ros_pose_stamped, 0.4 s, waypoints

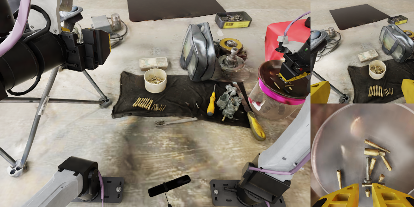R 323 -405 165, 5 -3 -100, 24 -97 4, 14. L 207 181 380, 92 -23 -32, -25 -97 0, 79. Camera -106 25 567, 61 3 -79, 3 -100 -1
right_pose: {position: {x: 0.3226, y: -0.4053, z: 0.1653}, orientation: {x: 0.992, y: 0.120, z: 0.024, w: 0.020}}
right_gripper: {position: 0.0138}
left_pose: {position: {x: 0.2075, y: 0.1806, z: 0.3795}, orientation: {x: 0.805, y: -0.101, z: 0.580, w: 0.072}}
left_gripper: {position: 0.0790}

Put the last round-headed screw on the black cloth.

right_pose: {position: {x: 0.3238, y: -0.4071, z: 0.1493}, orientation: {x: 0.993, y: 0.111, z: 0.033, w: 0.025}}
right_gripper: {position: 0.0137}
left_pose: {position: {x: 0.2076, y: 0.1806, z: 0.3794}, orientation: {x: 0.805, y: -0.101, z: 0.580, w: 0.072}}
left_gripper: {position: 0.0803}
